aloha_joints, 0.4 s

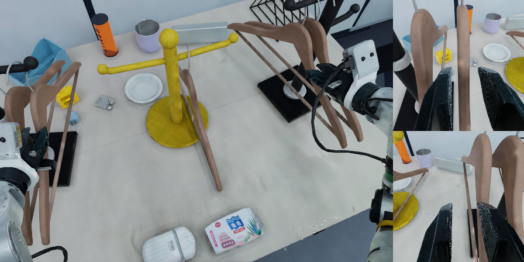R joints -44 -53 -24 -1 34 72 25, 395 -282 240, 93 20 -30, 20 -98 -3, 24. L joints -48 57 12 6 -37 59 -22, 421 264 243, 93 -20 -31, -23 -97 -3, 24. Camera 82 75 697, 48 -16 -86, -31 -95 0
[-0.844, 0.994, 0.201, 0.104, -0.641, 1.033, -0.389, 0.29, -0.772, -0.932, -0.411, -0.025, 0.601, 1.248, 0.441, 0.29]

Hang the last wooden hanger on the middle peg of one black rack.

[-0.780, 1.017, 0.275, 0.021, -0.681, 1.083, -0.381, 0.29, -0.800, -0.652, -0.441, -0.335, 0.622, 1.471, 0.129, 0.36]
